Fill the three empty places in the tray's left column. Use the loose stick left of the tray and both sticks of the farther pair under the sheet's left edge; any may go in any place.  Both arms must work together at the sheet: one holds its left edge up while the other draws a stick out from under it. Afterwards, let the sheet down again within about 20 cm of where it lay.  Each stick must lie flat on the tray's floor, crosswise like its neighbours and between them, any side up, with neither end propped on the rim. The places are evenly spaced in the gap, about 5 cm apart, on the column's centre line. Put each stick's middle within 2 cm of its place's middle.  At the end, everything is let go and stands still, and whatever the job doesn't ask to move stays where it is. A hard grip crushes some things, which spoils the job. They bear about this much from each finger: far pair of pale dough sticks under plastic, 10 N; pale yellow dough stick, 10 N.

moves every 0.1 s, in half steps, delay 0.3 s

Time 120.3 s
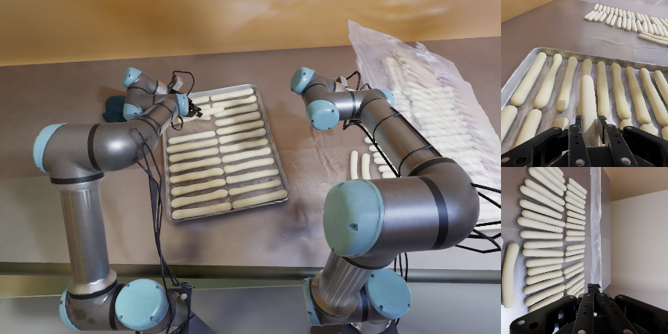C556 R599683418588547500547412500002 L438736480566574513528491404027

R402696492499500486498 L480592498
R416692491500500494497 L490576499
R428686492500500502497 L494562500
R444674492499500510497 L498544498
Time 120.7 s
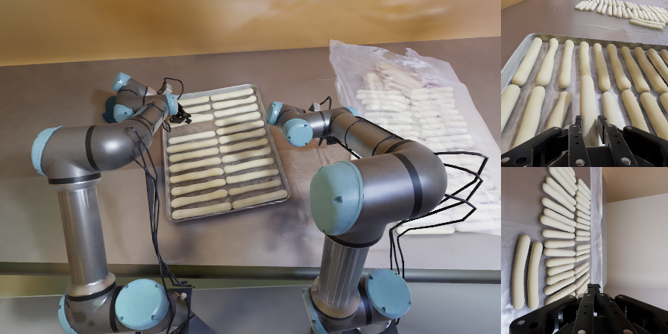C556 R586706417593538500538407500002 L428745479567574508520493402027

R456664495501500514497 L498530498
R468640496501500518496 L500518498
R478620496500500520495 L500512498
R484604497500500522494 L500508498
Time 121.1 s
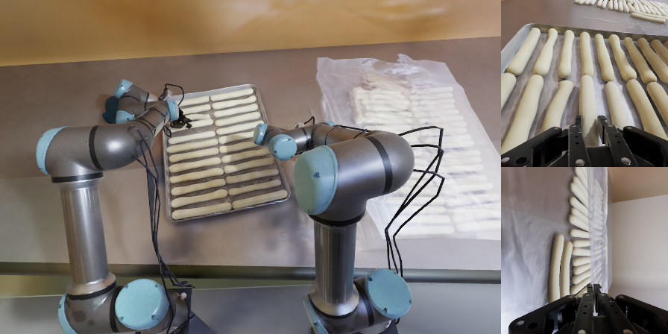C556 R577728416593537500537407500004 L427752480567574508520493402027

R488594497498500524494 L500508498
R492578499498500522493 L500506498
R494566500498500520493 L500506498
R496546500499500514492 L500502500
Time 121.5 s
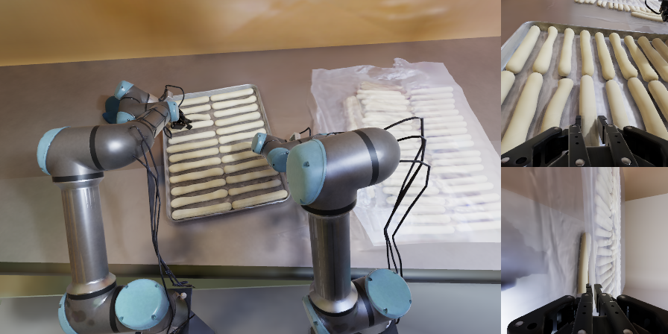C556 R573743416590544501544410500007 L427753480567574508520493402027

R498530500499500510492 L498502500
R500518500
R500510498
R500506498
